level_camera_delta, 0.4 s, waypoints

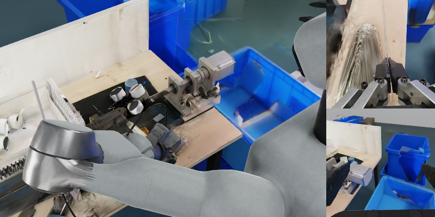R 449 685 1088, -81 27 52, 54 1 84, 100. L 37 1024 769, 36 78 51, 70 14 -70, 2. Camera 1077, 0 72 69, 100 0 0

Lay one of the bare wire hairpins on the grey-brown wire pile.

L499518499500500500498
